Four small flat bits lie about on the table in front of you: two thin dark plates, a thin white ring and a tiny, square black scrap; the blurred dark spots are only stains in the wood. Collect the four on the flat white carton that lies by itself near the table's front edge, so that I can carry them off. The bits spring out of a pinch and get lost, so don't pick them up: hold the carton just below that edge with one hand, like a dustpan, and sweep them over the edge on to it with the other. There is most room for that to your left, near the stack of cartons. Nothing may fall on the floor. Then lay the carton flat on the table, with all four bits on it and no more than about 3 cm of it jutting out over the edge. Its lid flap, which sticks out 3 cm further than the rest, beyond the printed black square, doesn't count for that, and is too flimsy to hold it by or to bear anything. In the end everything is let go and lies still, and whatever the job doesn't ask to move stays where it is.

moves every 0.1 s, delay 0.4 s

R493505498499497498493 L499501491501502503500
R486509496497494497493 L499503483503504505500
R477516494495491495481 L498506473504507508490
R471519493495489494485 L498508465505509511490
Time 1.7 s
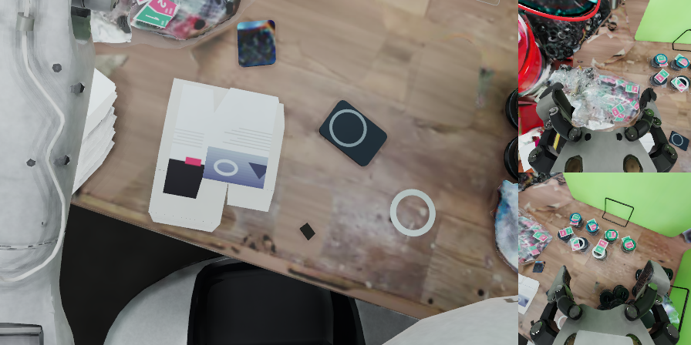C579 R608652330484556581598498520121e632647209 L487647352509557582599502487120e471639226

R474517493495490495491 L497507469504507510493
R474516493495490495484 L497508468504507509492
R472517494495488494485 L497506466505508510493
R474516494495489495490 L497509468503507509495
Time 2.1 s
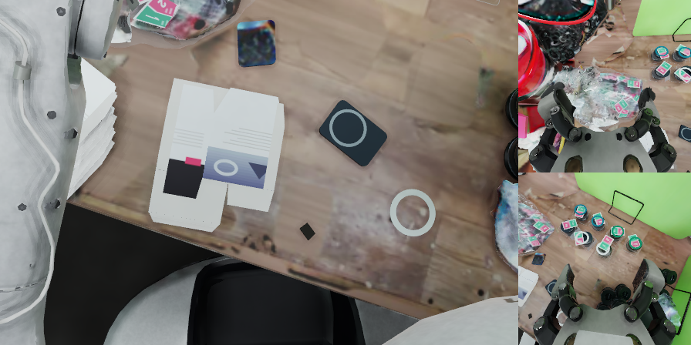C579 R600658328479562576595493532101e633647210 L487648343511553584597514479112e467639216

R475517494495490494484 L498508469504507509492
R472519493495489493485 L497507466505508510493
R474517493495490495491 L498508468503507509495
R474516494495489495484 L497508468503507510492
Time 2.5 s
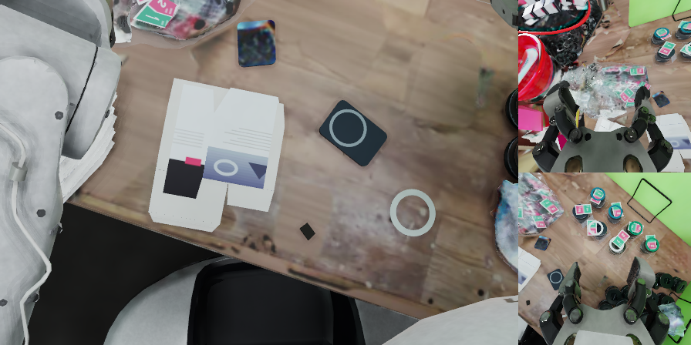C579 R589665324473569567587488548084e633647214 L486650329513549586590530469103e459635199

R471517493495488494485 L497507465505508511493
R473516494495490495491 L498508468504507509500
R474516494495490495487 L498509468503507509492
R472518493495489494488e497498521 L497507466504508510492
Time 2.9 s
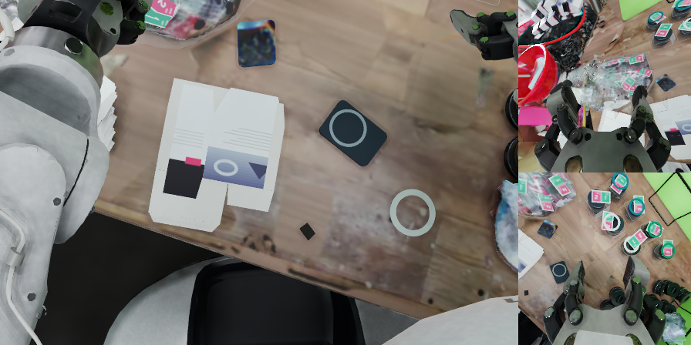C579 R578673320470576557577485562063e632647219 L486652317516544588581545463093e454628185

R474516494496490495492e498498520 L497508468503507509495
R474516494495489494490 L497508468503507509492
R472518493494488493491 L497507465505508510493
R473515494495490495494 L498508468504507509495
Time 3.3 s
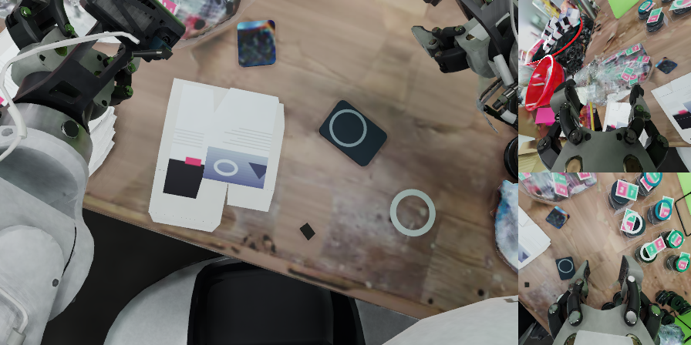C579 R569679317468582548568484572047e629647224 L486654306520541589571556458085e450619174

R474515494496490495490 L498509468503507509492
R472518493495488494491 L497507466504508510493
R474516494495490495494e489495521 L497508468503507509500
R474516494495490495479e488494523 L497508468503507509492
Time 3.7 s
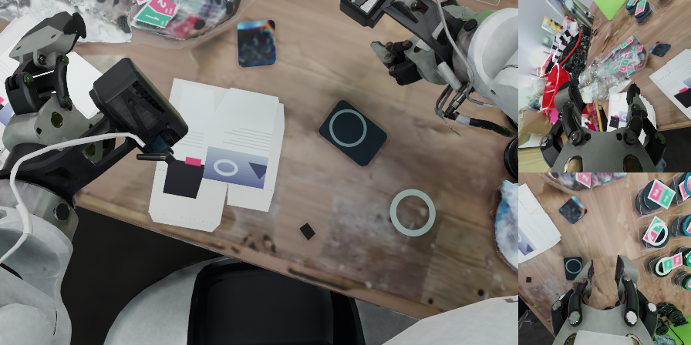C579 R559686314469588537555484582038e626646232 L485656293523539589558568455077e448607165

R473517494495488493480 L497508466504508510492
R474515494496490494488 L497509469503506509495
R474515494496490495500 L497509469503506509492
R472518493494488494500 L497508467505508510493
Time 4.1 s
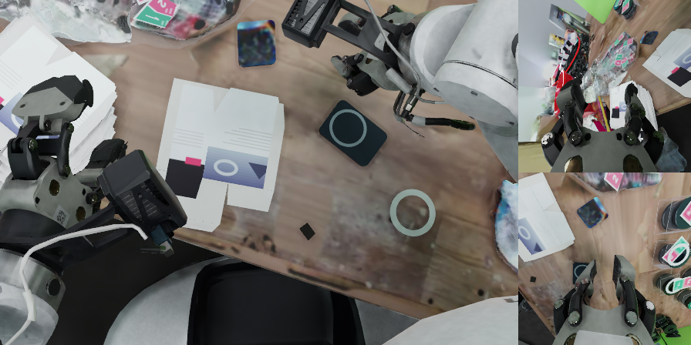C579 R549693311471592526541487590022e619645238 L485657281528536589543578455068e447596159

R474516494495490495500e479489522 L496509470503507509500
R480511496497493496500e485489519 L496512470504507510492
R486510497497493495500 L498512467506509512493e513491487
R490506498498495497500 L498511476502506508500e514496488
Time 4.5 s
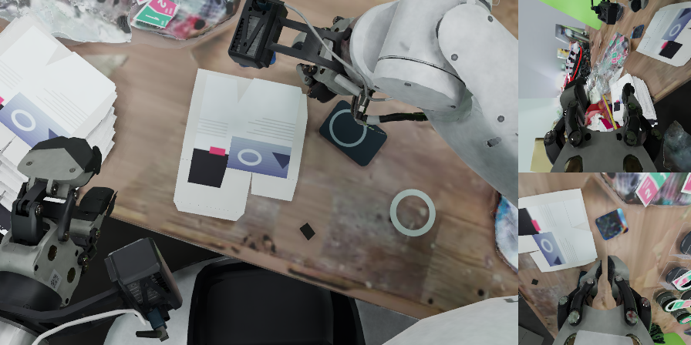C579 R538700307476596515524491597009e611642245 L486659269533534588526586457058e449587154

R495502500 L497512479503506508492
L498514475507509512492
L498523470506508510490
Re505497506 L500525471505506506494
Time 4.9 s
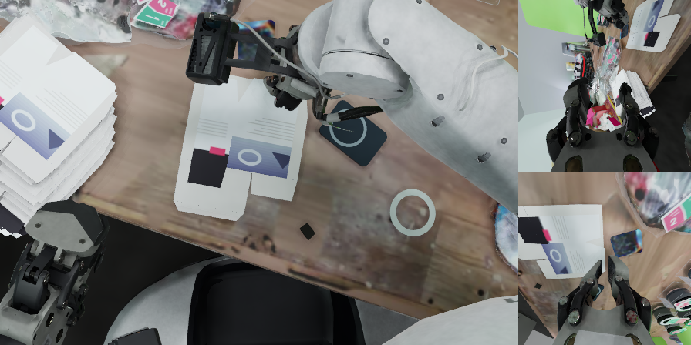C579 R531704305480598509515494599009e605639251 L485664257538534586509591459051e451583151

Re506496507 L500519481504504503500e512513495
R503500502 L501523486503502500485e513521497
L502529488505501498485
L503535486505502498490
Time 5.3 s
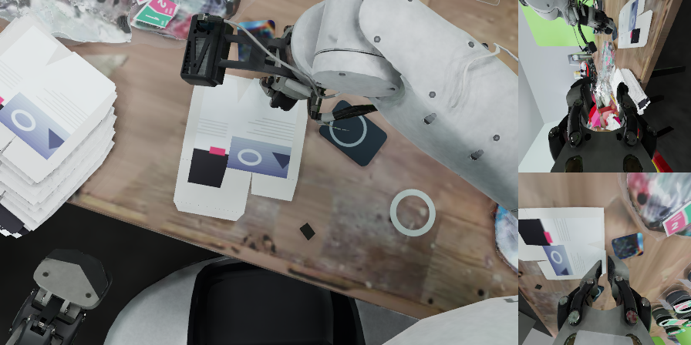C579 R530704305479597509515494599009e604639251 L486670247544532584492595469039e455585149

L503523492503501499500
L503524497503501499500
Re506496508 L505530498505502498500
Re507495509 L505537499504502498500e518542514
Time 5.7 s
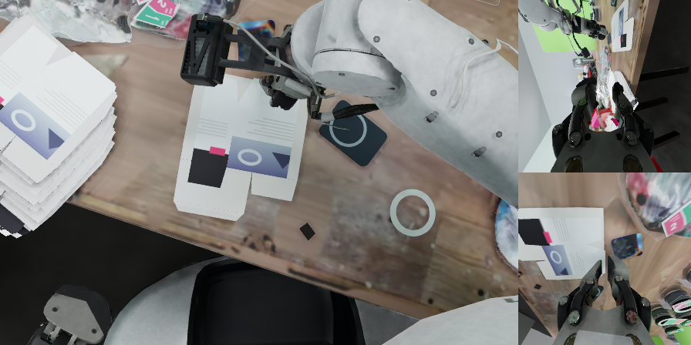C579 R531704306480598509514494599009e605638253 L487681241547526585492597475025e459594150

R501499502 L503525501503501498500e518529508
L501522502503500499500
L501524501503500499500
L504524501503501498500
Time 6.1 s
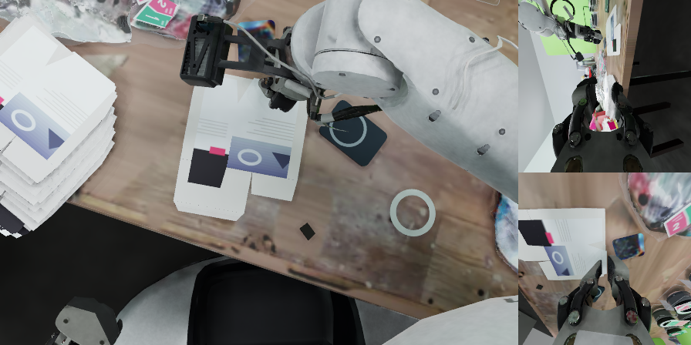C579 R531704306480598509515494599009e606637254 L489692239550521584493598480024e463606153

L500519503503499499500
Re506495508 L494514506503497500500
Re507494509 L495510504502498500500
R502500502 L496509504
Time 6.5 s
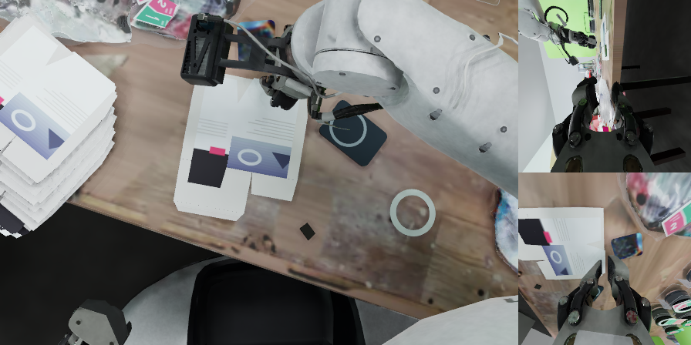C579 R531704306480598509515494599009e607637255 L492701238554516583495599484024e472618158

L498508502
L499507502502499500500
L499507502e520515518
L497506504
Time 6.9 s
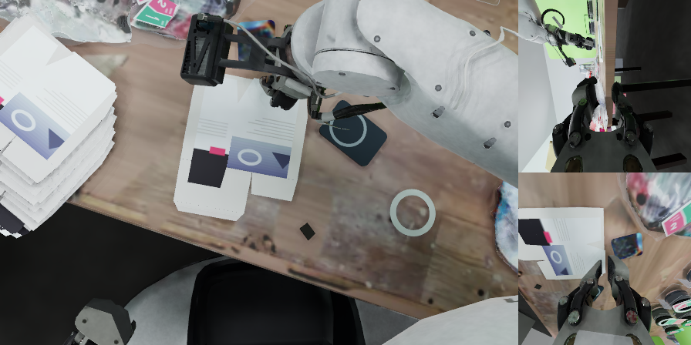C579 R531704306480598509514493599009e608635257 L491706239552514584496599487024e488628164

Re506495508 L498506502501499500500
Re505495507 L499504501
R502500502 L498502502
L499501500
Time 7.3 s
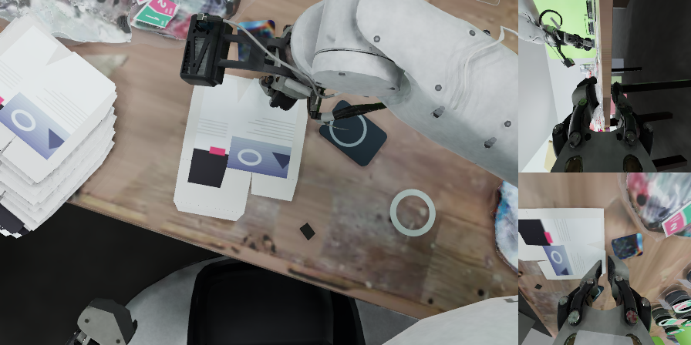C579 R531704305480598509515494599009e608635258 L491709239553512584496599488024e493633170

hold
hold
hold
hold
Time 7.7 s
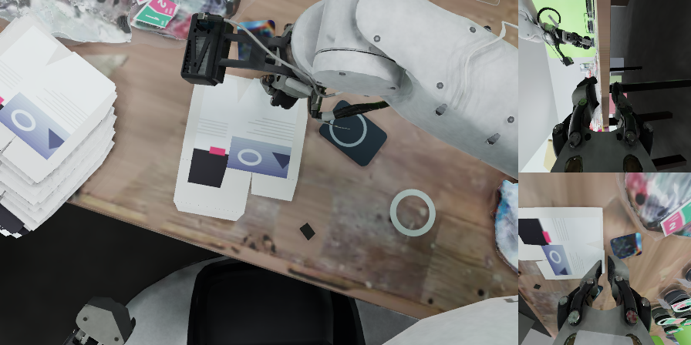C579 R531704306480598510514493599009e609634259 L491710240552512585497599488024e495634172

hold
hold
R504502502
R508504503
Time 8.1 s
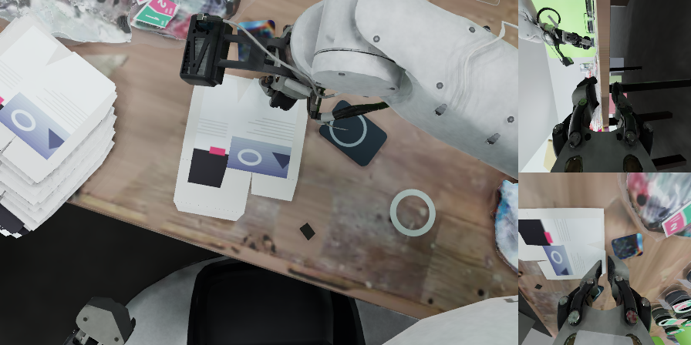C579 R531704306480598509514494599009e609634259 L491710240552512585496599488024e495634172

R513507505
R514507505
R513506505
R509505504
R507504503e508496505
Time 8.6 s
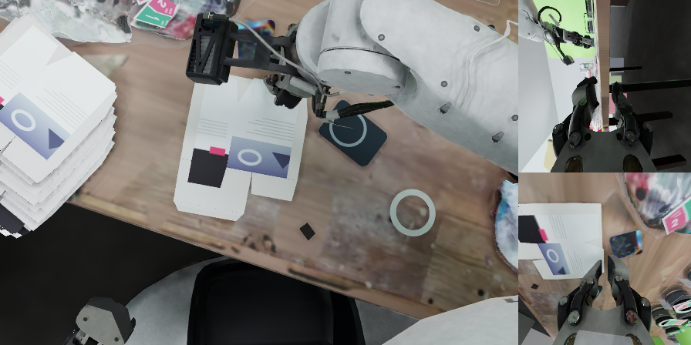C579 R533705307480598509514494599009e611634259 L491710240552512585496599488024e495634172

R507503503e508495505
R508503504
R504503502
R501503500
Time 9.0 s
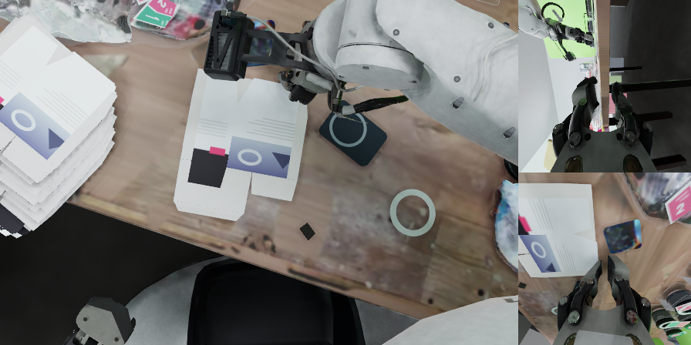C579 R538708309480598509515494599009e614634260 L491710240552512585496599488024e495634172

R500503499
R499503499
R499504499
R499504499
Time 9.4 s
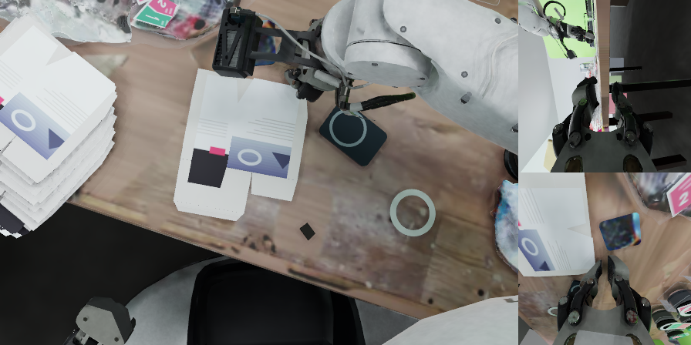C579 R539709310480598509515494599009e615633261 L491710240552512585496599488024e495634172

R500504498
R501503498
R501503498e502498502
R501503498
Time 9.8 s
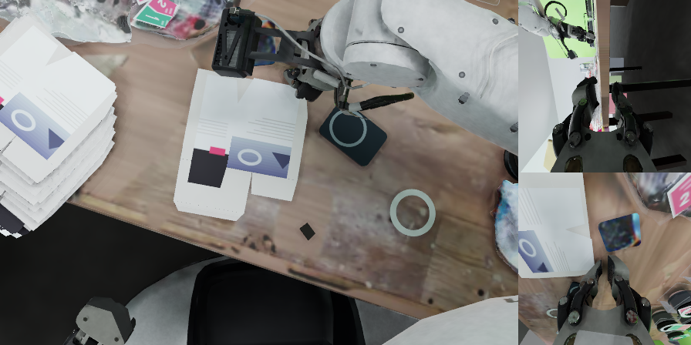C579 R539709310480597510515493599009e615633261 L491710240552512585496599488024e495634172

R502503498
R502503498
R502503498
R502503498
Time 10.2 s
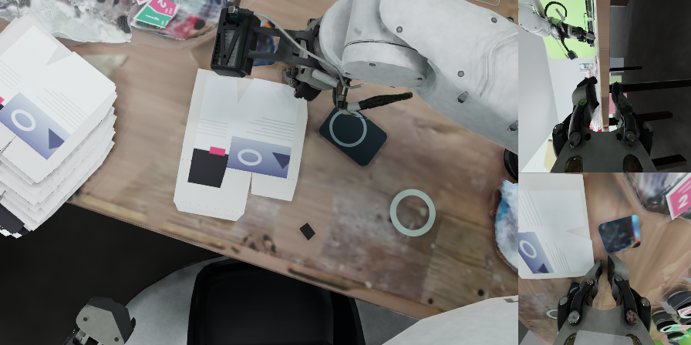C579 R539709310480597510515493599009e615632261 L491710240552512585496599488024e495634172

R502503498
R502503498
R502503498
R502503498
R502503498
R502502498
R502501498
R501501496
R500501495
R496501491
R494501488
R493501486
R492501486
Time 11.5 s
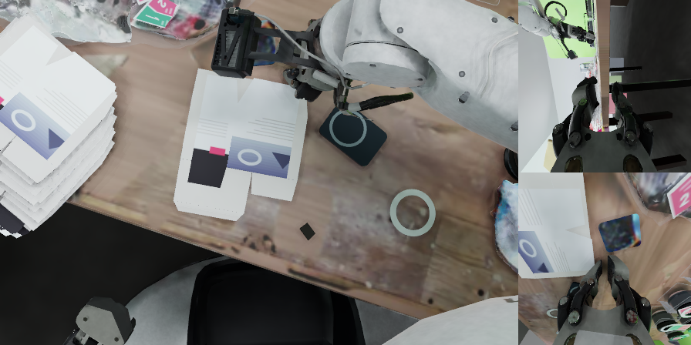C579 R539709309480598510515493599009e615633261 L491710240552512585496599488024e495634172

R492501486
R492501485e501500500
R492501485e502500500
R494501487
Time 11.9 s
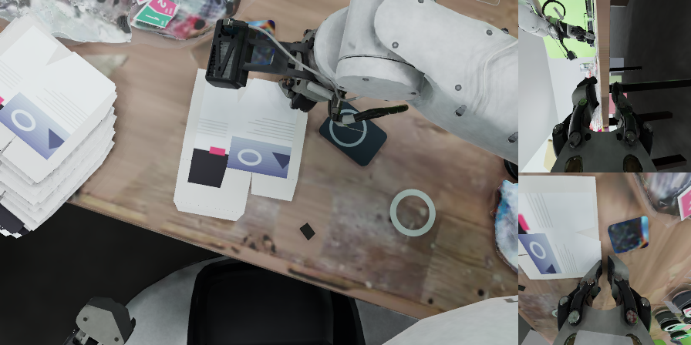C579 R537709306480598510515493599008e615633260 L491710240552512585496599488024e495634172

R494501487
R493501486
R492501485
R492501485
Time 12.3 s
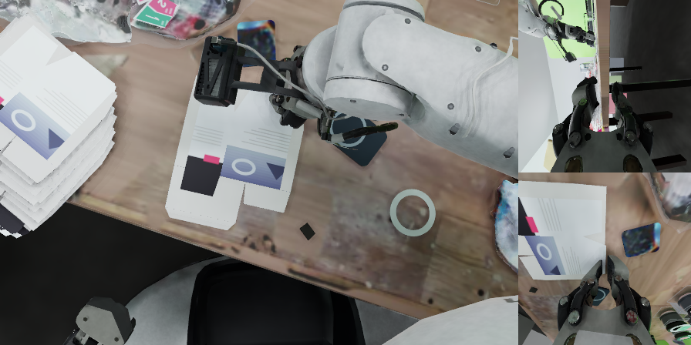C579 R534709301480598510515493599008e615634259 L491710240552512585496599488024e495634172

R492501485
R492501485e500499501
R492501485e500498502
R493501486
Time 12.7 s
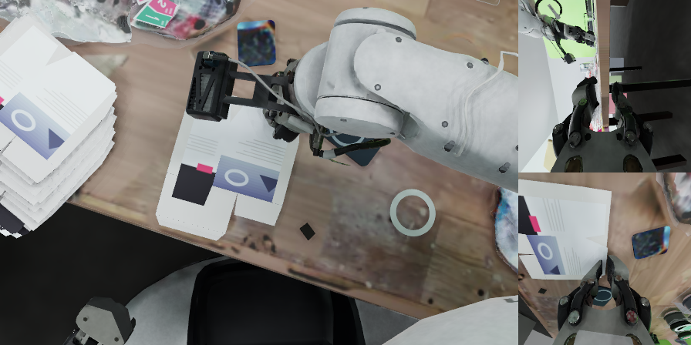C579 R532709296480598510515493599008e614634259 L491710240552512585496599488024e495634172

R493501486
R492501484
R492501484
R492501485
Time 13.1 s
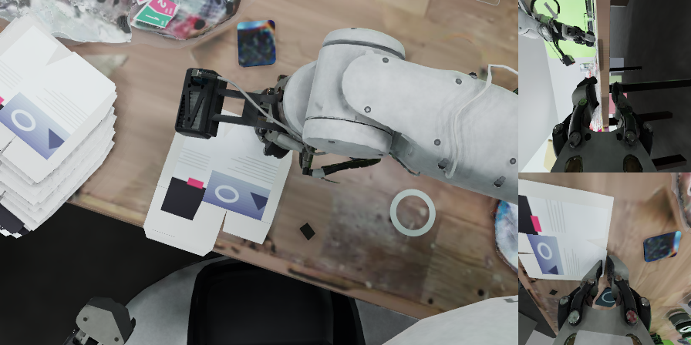C579 R530709292480598510515493599008e614635258 L491710240552512585496599488024e495634172

R493501485e499499502
R493501485e499498503
R495501489
R496501491
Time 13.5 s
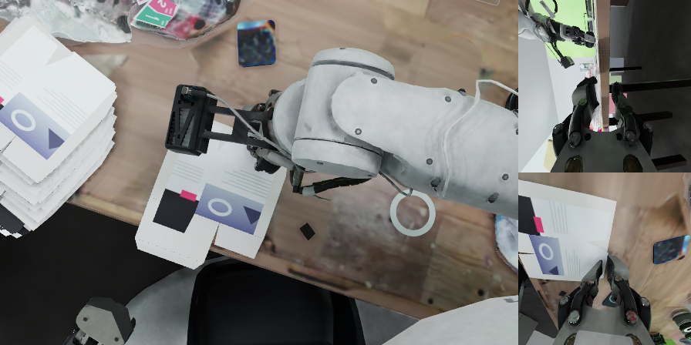C579 R527709288480598510515493599008e613635258 L491710240552512585496599488024e495634172

R498496496
R500491499
R500487503
R501486506e505491512
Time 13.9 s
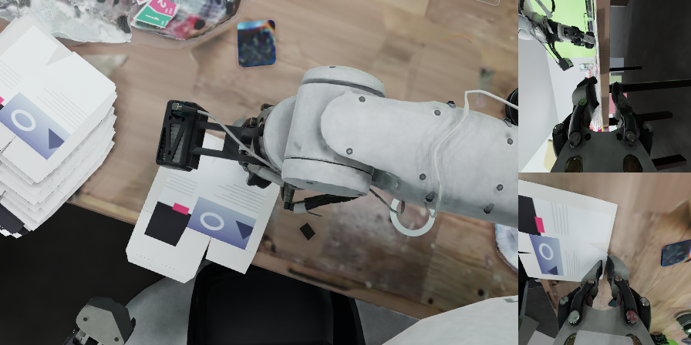C579 R526709284480598510515493599008e612635258 L491710240552512585496599488024e495634172

R500491504e504492510
R500496503
hold
hold
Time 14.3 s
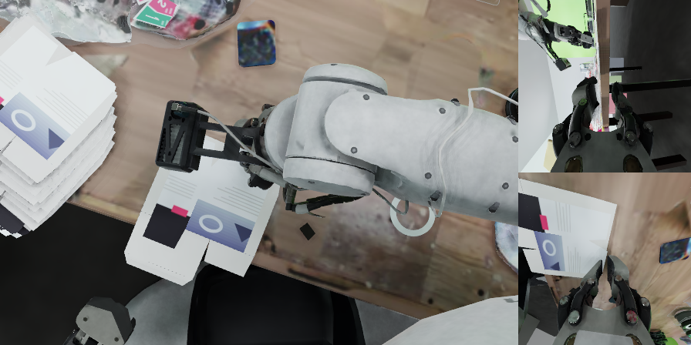C579 R526705284480598508515495599008e613634259 L491710240552512585496599488024e495634172

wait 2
R498503505500504500500
R497505508500507500500
R496505508500506500500
R497506506500504500500
R498506504500503501500
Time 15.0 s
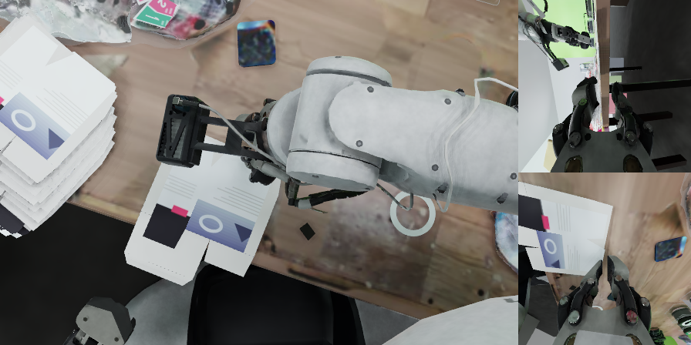C579 R526705285480598510517494598008e612633261 L491710240552512585496599488024e495634172

R499507503500503500500e498496505
R499506503e497495506
R500504504
R500504501
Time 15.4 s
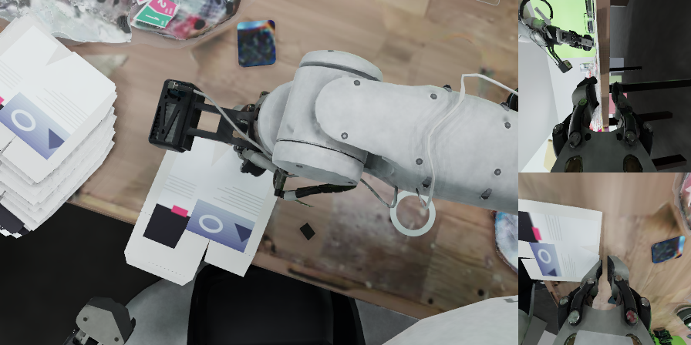C579 R524707288481597511523493597008e610632261 L491710240552512585496599488024e495634172

R500504500
R500503500
R500502499
R500502499
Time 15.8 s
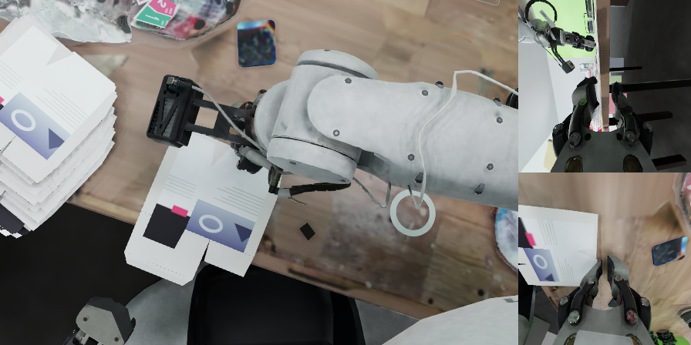C579 R524709289481598512525493597008e609632262 L491710240552512585496599488024e495634172

R500502499
R500502499
R501502499
R501502499
R501502499
R501502499
R501502499
R501502499
R501502499
R501502499
R501502499
hold
R501501499
R500501498
R500501496
R499501492
R498501490
R499501492
R498501492e501496504
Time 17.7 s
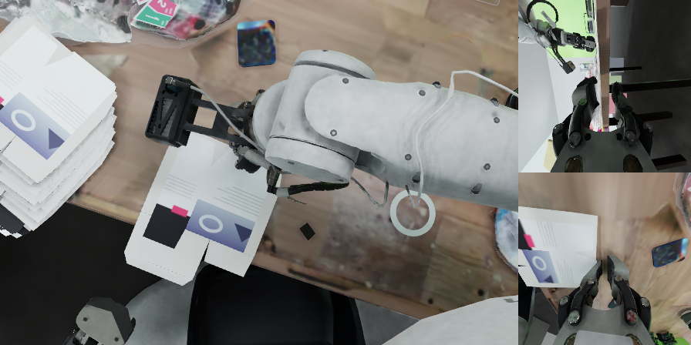C579 R524709289481597512525493597008e609632262 L491710240552512585496599488024e495634172

R498501491e500496505
R499501492
R499501493
R499501493
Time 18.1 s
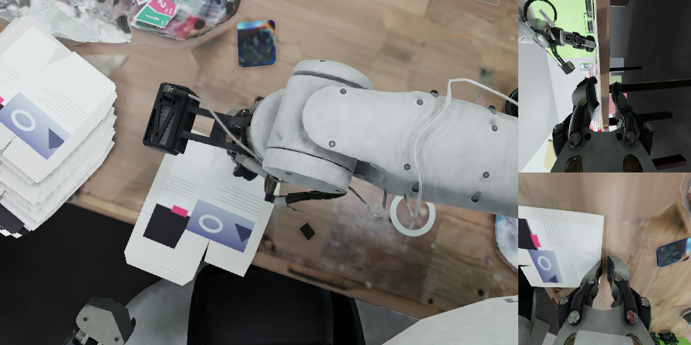C579 R523709286481597512525493596008e609632261 L491710240552512585496599488024e495634172

R499501495
R500501496
R500501497
R500501498
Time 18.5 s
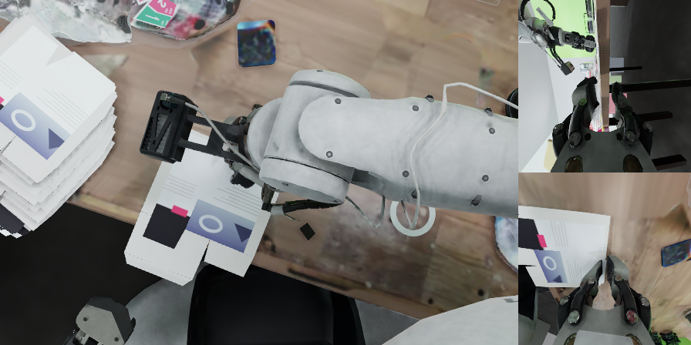C579 R522709284481597512525493597008e609631262 L491710240552512585496599488024e495634172

R500501498
R500501498
R501501498
R501501498
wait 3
R500501498
R500501497
R499501495
R498501493
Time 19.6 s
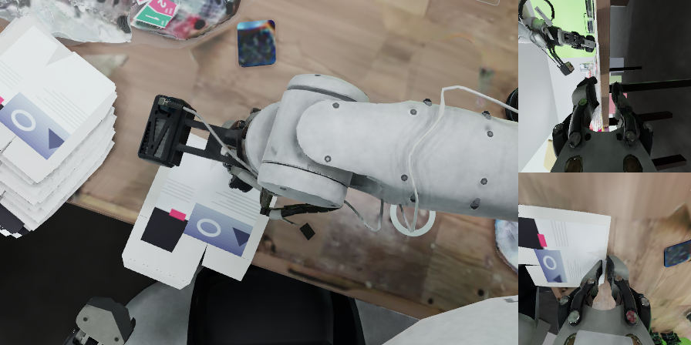C579 R522709283481597512525493597008e609631262 L491710240552512585496599488024e495634172

R499501493
R499501495
R501496499e502494507
R502491503e504491510
R502486509
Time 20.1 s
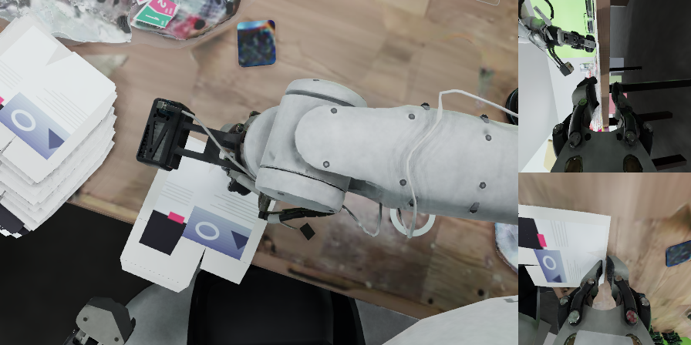C579 R522709282481597512525493597007e609631262 L491710240552512585496599488024e495634172

R501484511
R499489508
R499494507
R499496505
